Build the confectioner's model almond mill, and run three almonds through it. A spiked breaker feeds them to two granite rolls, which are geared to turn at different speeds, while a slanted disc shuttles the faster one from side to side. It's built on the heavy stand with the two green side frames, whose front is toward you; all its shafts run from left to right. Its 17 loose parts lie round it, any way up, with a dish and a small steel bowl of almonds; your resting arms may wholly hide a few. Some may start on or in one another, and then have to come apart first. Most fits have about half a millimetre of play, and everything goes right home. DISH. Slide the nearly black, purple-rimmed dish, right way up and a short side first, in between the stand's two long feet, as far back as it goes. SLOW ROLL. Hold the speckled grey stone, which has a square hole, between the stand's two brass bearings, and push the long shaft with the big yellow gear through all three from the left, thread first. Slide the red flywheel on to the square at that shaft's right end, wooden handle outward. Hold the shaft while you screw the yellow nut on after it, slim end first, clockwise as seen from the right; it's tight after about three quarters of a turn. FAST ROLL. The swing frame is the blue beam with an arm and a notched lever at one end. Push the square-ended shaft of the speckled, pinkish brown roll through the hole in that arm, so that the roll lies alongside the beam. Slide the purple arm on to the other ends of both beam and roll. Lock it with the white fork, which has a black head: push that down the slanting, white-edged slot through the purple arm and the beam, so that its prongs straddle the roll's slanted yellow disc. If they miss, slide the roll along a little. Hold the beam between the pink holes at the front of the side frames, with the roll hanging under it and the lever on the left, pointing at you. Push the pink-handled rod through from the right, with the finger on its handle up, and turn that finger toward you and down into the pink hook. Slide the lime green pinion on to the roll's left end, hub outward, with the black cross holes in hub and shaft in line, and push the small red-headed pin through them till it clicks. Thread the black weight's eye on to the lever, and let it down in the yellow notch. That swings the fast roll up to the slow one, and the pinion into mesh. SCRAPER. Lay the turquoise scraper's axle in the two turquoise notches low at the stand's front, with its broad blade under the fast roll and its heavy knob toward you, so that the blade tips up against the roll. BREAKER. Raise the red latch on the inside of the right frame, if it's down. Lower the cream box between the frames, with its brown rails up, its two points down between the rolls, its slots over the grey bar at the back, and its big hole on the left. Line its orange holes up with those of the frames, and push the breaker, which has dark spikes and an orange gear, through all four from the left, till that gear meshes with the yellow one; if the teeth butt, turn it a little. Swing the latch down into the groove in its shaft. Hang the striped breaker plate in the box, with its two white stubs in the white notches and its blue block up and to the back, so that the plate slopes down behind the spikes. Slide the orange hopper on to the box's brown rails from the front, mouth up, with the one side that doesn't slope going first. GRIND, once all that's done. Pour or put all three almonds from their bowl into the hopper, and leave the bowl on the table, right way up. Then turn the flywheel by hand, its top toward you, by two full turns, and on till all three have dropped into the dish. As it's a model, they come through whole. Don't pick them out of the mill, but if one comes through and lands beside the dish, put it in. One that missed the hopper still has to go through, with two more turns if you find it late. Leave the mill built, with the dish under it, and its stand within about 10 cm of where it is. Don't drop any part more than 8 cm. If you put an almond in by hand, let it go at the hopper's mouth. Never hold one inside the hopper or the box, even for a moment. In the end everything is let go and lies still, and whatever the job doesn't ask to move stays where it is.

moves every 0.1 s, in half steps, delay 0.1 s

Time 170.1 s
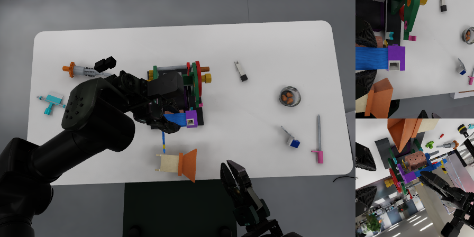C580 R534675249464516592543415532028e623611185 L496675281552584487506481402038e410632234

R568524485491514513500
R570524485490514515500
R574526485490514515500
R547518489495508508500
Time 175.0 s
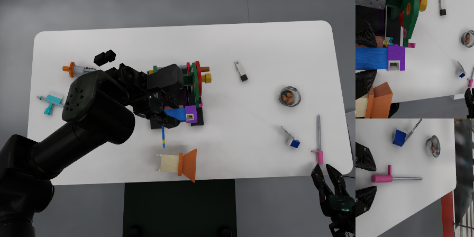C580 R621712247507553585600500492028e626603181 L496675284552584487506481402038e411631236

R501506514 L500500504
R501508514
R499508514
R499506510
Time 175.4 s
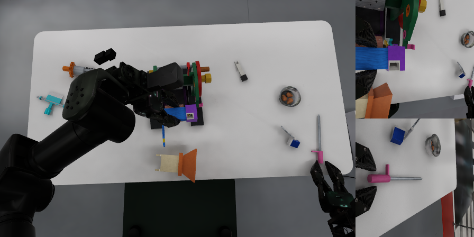C580 R621714250507553585600500492028e626604181 L496675285552584487506481402038e411631236

R499504506500502500478
R500502502500502500478
R498502500500500500485
R498502500500500500492
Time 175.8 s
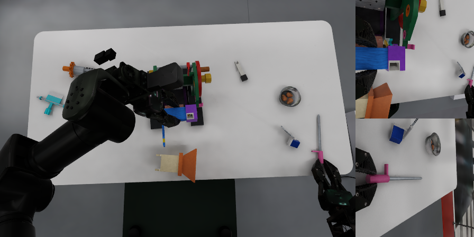C580 R621714250508553585600500491016e626604182 L496675285552584487506481402038e412631236

R498502500500500500492
R498500500500500500492
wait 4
R500480500 L499500512
R500458500 L498500524
R502448502500486500490 L500500524
R498450502500472500490 L502500516
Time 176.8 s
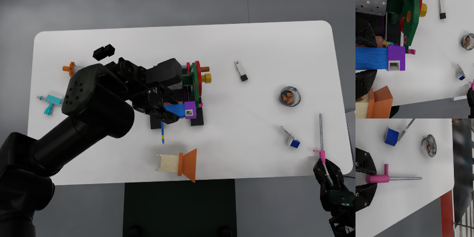C580 R620708251503552585600501496016e626599182 L495675289552584487506481402038e412630237

R497456508500466498490 L503500506
R488460515500464498490
R479462530502464498490
R470462541502462498490
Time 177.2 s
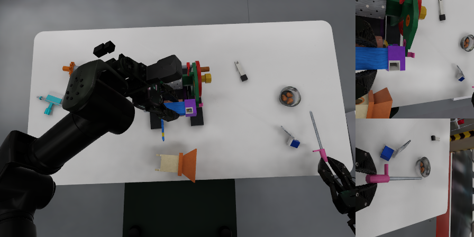C580 R614699254477553582596501526016e627590183 L495675289552584486506481402038e413629238

R463464549502464498490
R462462555504466498490
R474472540504478498490
R476474542504480498490
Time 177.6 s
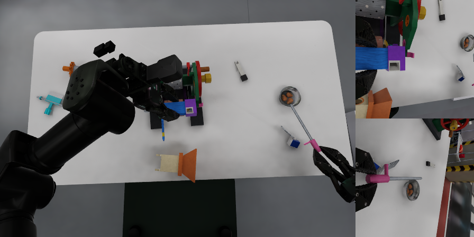C580 R606694262460552575589501546016e627586185 L495675289552584487506481402038e413629238

R461476544500472500490
R467470549502476500490
R467470549504478498490
R457474548502474498490
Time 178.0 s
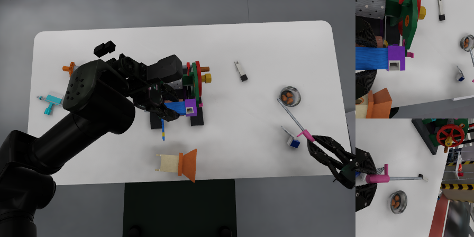C580 R598690270446553566578501562016e627586186 L495675289552584487506481402038e413630238

R459472552504476500490
R459470552504476500490
R455472552502474500490
R456470554504476500490
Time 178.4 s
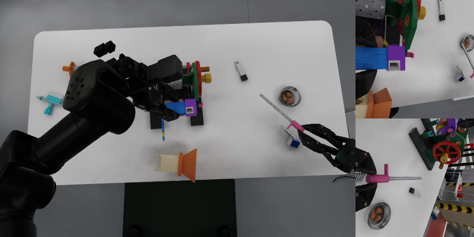C580 R589687278436553556566502575016e627589188 L495675289552584487506481402038e413630238

R456472554506476501490
R455472554504474500490
R459472550504478500490
R459470552504476502490
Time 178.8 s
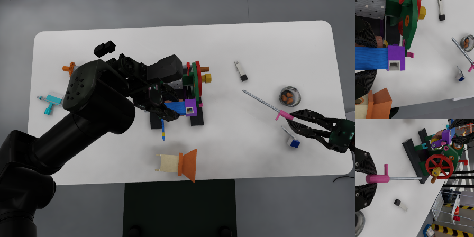C580 R580682287427552544552501586016e626597192 L495675289552584487506481402038e413630238

R453474550502472502490
R463474549504478500490
R461472548504476500490
R455476546504470502490
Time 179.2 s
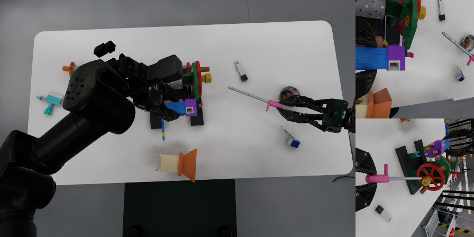C580 R569679294418552525530501595016e622608200 L495675289552584487506481402038e413630238

R464478539506480503490e472550541
R473482531504482500490
R472486521500476502490
R467486525502478502490
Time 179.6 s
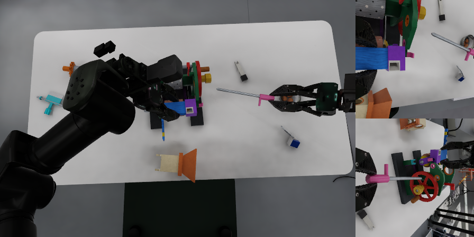C580 R562676299415551511513501599016e616616210 L495675289552584487506481402038e413630238

R474488522502482502490
R479492512502484500490
R481496508502486500490
R485496505500488500490
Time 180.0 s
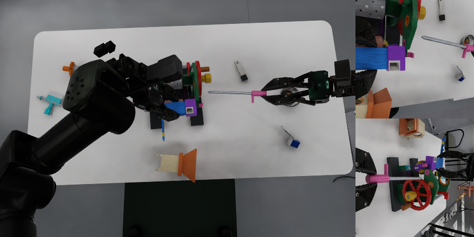C580 R558675301414551501501500600016e610620217 L495675289552584487506481402038e413630238

R492498503500494500490
R492498503502494500490
R490500499500492500490
R484500500500490502490
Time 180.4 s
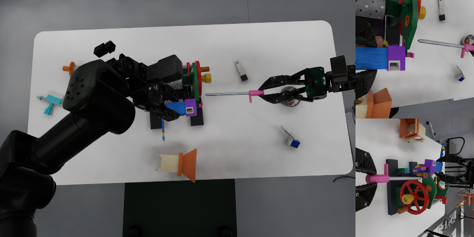C580 R556675301414550496495500600016e607621221 L495675289552584487506481402038e413630238

R488500501500492500490
R494500501
hold
hold
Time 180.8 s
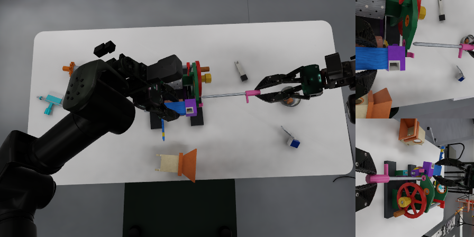C580 R554675301414550494493500600016e606621223 L495675289552584487506481402038e413629238

hold
L499500508
L498500516
L498498518
L498498516
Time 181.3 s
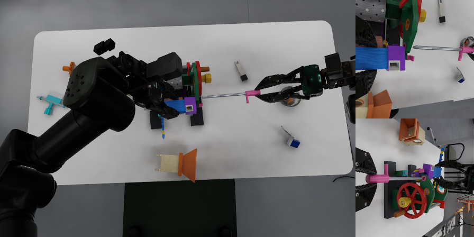C580 R554675301414550494493500600016e606621223 L495675292552584487506481402038e414629239

L499498508
L499498508
L501498512
L501498510
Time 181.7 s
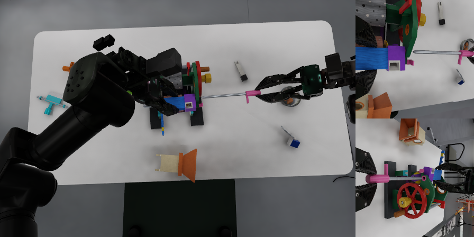C580 R554675301414550494493500600016e606621223 L495675294552584487507481402038e414628239

L500498504
hold
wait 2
R492500499
R484500498 L500500500498500500490
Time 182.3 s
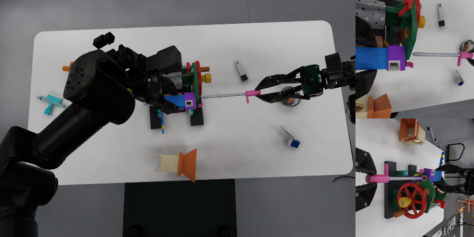C580 R553675301414551494493500600016e606621223 L495675294552584487506481402038e415628240

R482500498502500502490
R486504497
R486504497
R484502496
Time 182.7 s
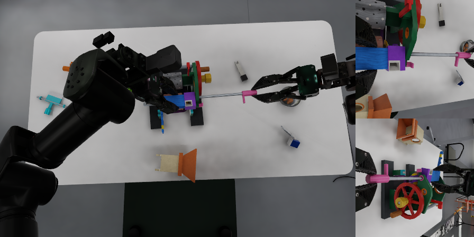C580 R550675301414550494493499600016e606621222 L495675294552584486506480402038e415628240

R486502497
R492502497
R498504498
hold
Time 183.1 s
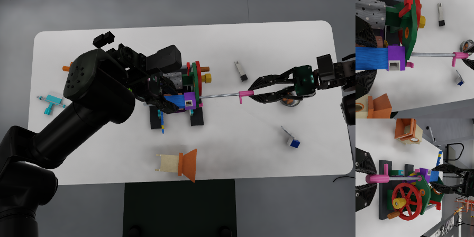C580 R549675301414550494493499600016e606621222 L495675294552584486506480402038e415628240

hold
R494502499
R488502499
R488502499
R490502497
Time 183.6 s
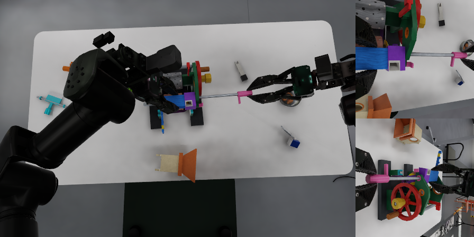C580 R548675301413550494493499600016e607621222 L495675294552584486506480402038e415628240

R488502499
R492502499
R496502500
hold
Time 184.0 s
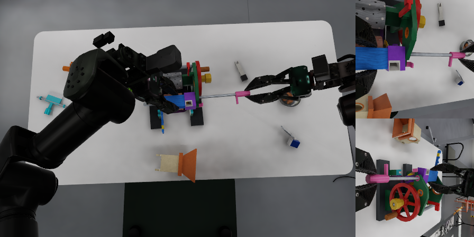C580 R546675300413550494493500600016e606622222 L495675294552584486506480402038e415627240

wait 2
R492502499496500502490 L500500502500502502490
R484502498490500501490
R482500498488500501490
R484496498490500499490
R488496501494500499490
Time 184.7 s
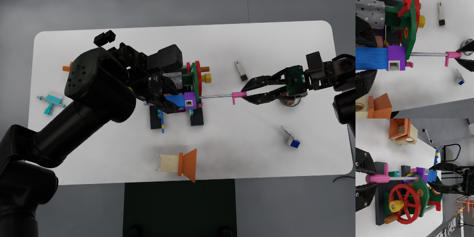C580 R543676300413549491494507600016e605622223 L495675295551585486506480402038e415627241

R488496501494498499490
R486496501492498501490
R486496501492500501490
R492496499
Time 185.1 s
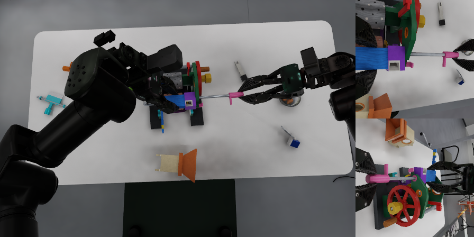C580 R541676300413549488494513599016e604622224 L495675295551585486506480402038e415627241

R496496500
R498496502
R500496502
R500496502
R498496502
R498496500
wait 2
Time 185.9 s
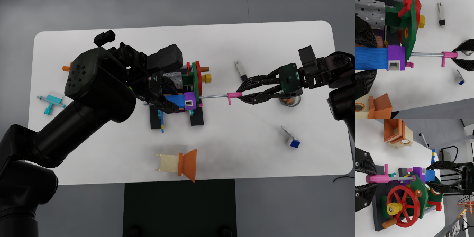C580 R540675300413548488493513599016e604622225 L495675295551585485506480402038e415627241

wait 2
R494498499494500497490 L500502500
R486498501488500497490
R480500500486498499490
R480502500488498499490
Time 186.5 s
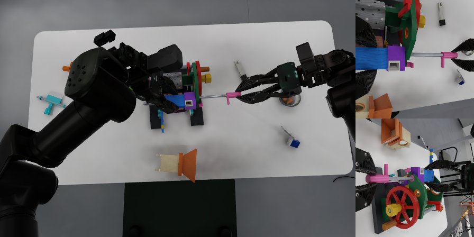C580 R538675300414548484493521598016e602621227 L495675295551585485506480402038e415627241

R484502498490500499490
R484502498490500499490
R484502498488500499490
R482502498488500499490
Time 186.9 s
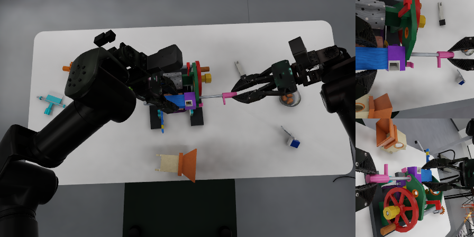C580 R536675299414548481494527596016e601621229 L495675295551585485506480402038e415627241

R488502499494500499490
R494502499
hold
hold
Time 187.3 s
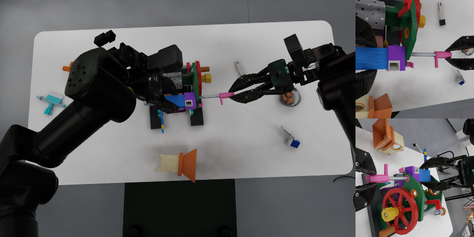C580 R534675299414547479494530595016e599621231 L495675295551585485506480402038e415627241

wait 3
R490502499492500499490 L500500500500498502490
R482502498486500499490
R476502498484500498490
R476500498482500498490
R476500500482498500490
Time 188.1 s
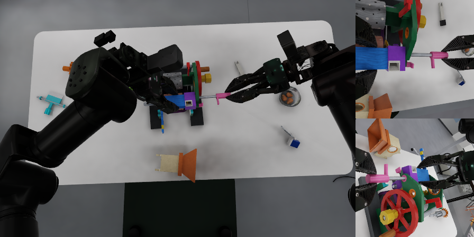C580 R530675299415545474494542590016e595621234 L495675295551585486506480402038e415627241

R476500500484498500490
R478502498484500498490
R480500498486500499490
R482500498490500499490
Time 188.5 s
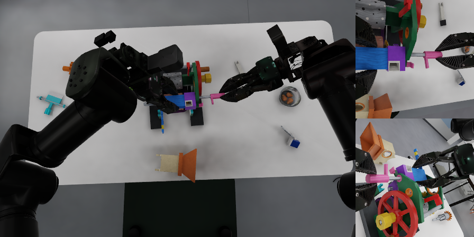C580 R526675299415542469494551586016e590620238 L495675295551585486507480402038e415627241

R486500499490500499490
R486500499488500499490e482488518
R484500498488500499490e480486520
R492502499494498499490
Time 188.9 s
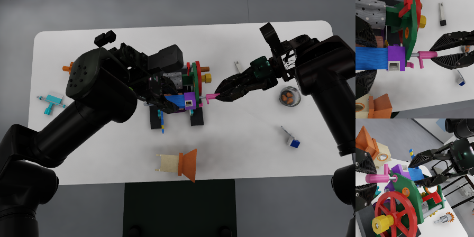C580 R523675298415540466495558581016e587619241 L495675295551585486507480402038e415627241

hold
hold
hold
hold
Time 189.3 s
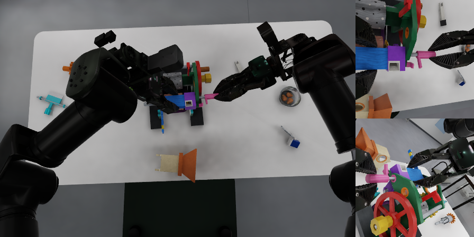C580 R523675298415540465494558581016e586619242 L495675294551585486507480402038e415627241

R494502499498500500490 L502498500
R488502499 L502498500500498502490
R484502498496500500490
R486502497
R486500499
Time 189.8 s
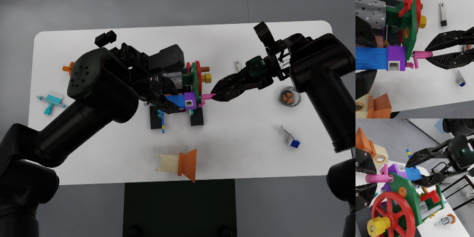C580 R520675298415539465495560580016e585619242 L495675294550585486507480402038e416627241

R490500499
R494500499
R494500499
R494500497
R496500498
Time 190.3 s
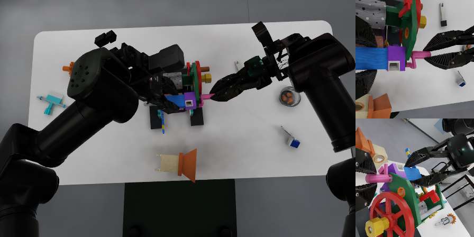C580 R519675298415540465495560580016e585619242 L495675294550585486508480402038e416627241

R498500498
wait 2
R494500499
R488500499 L500500500502502500490
R488500499
R494500499
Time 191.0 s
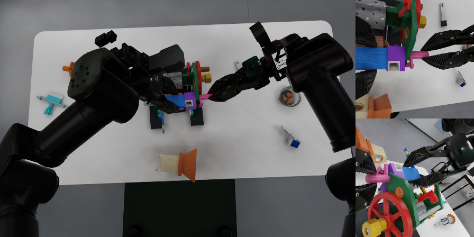C580 R518675298415539465495560580016e585619242 L495675295550586486507480402038e416627241

hold
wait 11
R498500500506502501490 L500500500500500500520
R498500500512502501490 L500500500500500500520
R498500498516500502490 L500500500500502500516
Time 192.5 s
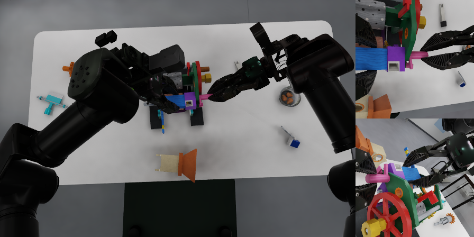C580 R518675298415541467495557582016e587620241 L495675295550586487507481402050e416627241

R498500500520500502490 L498502498498500500507
R498500500528500503490 L496504498
R498500500532500501490 L496504498
R498502498534500501490
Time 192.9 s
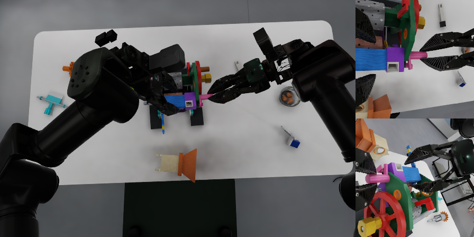C580 R518675298414545475495541591016e594621235 L495675295550586487507481402056e416626241

R498502500536500504490
R498500500536500504490 L494492501
R500500500536500502490 L488482503
R500502500534500501490 L477464508
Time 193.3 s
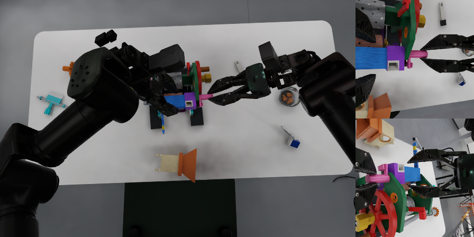C580 R518675298414548487494516599016e601622228 L495674294550585486507479402056e415625242

R498502498532500503490 L471452511
R498502500524500502490 L466440517
R500502500518500502490 L464434517e469446513
R500500500512500501490 L473450513e473452511
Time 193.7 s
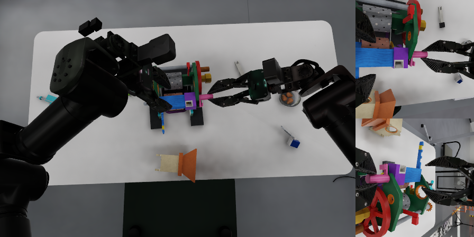C580 R518675298413548496494497600016e605622223 L488662296551585485507479403056e411619243

R500502500508500499490 L459462526507498507500
R500502500510500499490 L449468529505498509500
R500502500510500501490 L444466535507496509500
L442496535509494511500
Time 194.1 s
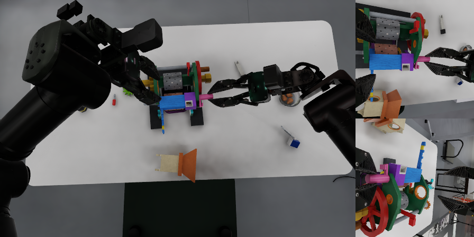C580 R518675298412548499494491599016e606623222 L479656302546588490510483402056e406612244

L443526533509492513500
L439540530507492515500e477486492
L460526516503496510500e482484496
L460526518505496509500
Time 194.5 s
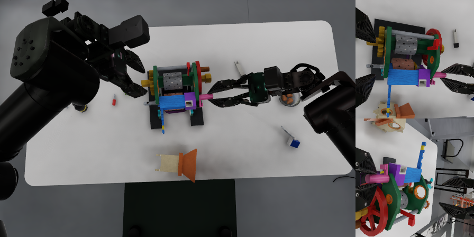C580 R518675298412548499494491599016e606623221 L470662306540592494515488402056e403610243

L453538524507494511500
L444552523507492513500
L465534511503496506500
L465536509501496506500
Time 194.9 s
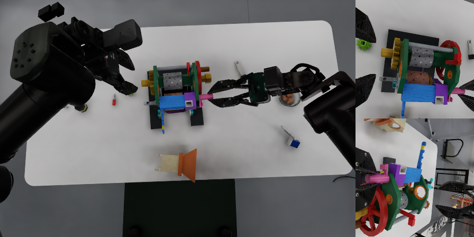C580 R518675298412548499494491599016e606623221 L462669311534594500519494402056e401612241

L456546518505496509500
L448558517505494511500
L465538509503496506500
L469540507502498504500
